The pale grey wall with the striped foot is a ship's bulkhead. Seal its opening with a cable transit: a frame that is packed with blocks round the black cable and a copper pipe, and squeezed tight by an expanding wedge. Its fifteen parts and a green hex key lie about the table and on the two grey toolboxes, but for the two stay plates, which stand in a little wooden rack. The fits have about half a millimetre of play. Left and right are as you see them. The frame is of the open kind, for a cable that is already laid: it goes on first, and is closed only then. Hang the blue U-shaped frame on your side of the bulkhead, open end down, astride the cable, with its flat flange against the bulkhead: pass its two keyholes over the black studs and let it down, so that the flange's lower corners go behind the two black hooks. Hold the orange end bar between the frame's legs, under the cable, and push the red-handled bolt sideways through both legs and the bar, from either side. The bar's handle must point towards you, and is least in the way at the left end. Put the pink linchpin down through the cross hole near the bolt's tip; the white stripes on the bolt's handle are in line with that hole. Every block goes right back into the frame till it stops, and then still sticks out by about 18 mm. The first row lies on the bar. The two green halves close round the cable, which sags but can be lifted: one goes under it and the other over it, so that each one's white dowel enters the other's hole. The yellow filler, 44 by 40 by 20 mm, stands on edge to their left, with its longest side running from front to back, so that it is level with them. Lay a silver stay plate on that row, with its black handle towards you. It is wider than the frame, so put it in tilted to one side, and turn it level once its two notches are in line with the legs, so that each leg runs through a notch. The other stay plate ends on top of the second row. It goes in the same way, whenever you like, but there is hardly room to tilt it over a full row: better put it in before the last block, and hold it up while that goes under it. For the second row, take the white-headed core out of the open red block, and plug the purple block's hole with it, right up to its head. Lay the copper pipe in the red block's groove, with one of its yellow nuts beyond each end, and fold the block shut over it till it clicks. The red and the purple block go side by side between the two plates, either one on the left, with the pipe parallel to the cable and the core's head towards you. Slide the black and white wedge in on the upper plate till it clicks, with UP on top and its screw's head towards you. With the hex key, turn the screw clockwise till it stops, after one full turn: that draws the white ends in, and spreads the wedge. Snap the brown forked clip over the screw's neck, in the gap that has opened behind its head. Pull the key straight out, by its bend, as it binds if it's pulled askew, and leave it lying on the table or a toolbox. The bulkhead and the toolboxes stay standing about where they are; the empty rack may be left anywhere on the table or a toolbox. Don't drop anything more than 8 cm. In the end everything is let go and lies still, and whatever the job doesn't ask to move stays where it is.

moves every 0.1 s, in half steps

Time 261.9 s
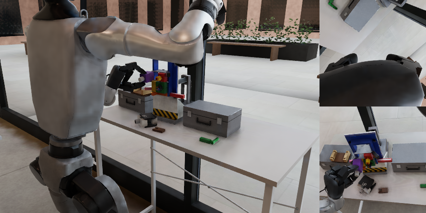C517 R541499456533580550483453586053e513513387 L486551488598512515513401493029e414545484

L508506506
L508504509
L511502509506500498490e507516483
L509500508e504518480
L511500509
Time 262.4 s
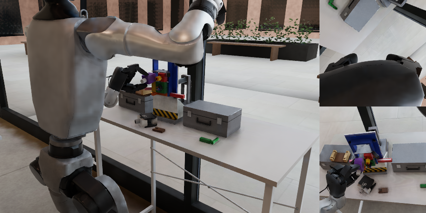C517 R541499456533580550483453586053e513513387 L488553489598512515513401491029e415548481

L511498512501498502490
L509502508
L511498506
L512498508e509510486
L515498511e511512485
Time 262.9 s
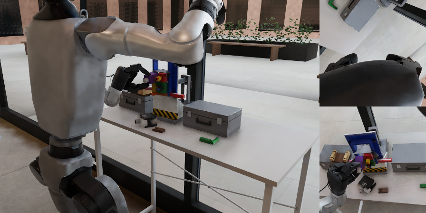C517 R541499456533580550483453586053e513513387 L489553491598513516514401492029e417548480

L512498514
L509500511
L505504503
L504506499
L505504503497502503490
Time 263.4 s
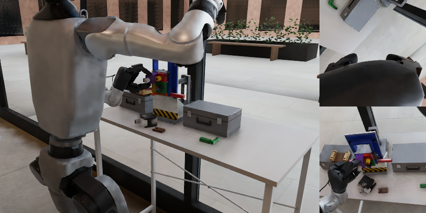C517 R541499456533580550483453586053e513513387 L491553493598511516513401491029e418550479

L507500508494502505490e499508490
L508496512489500509490e496508490
L509494513488500511490
L508496509492500509490
L507498508492502507490
